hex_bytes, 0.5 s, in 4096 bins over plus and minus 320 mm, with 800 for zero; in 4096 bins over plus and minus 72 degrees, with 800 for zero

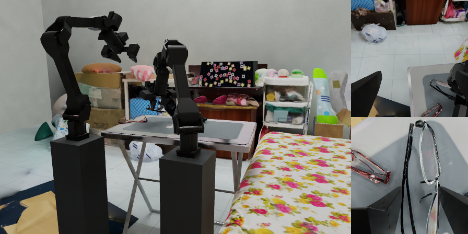R -92 230 1336, -20 95 23, 80 2 60, 40. L -231 2 1361, 33 62 71, 91 -1 -42, 86. Camera 294, 0 20 98, 100 0 0

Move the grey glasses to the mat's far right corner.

80B8007F98057F6802984800800800800800800000
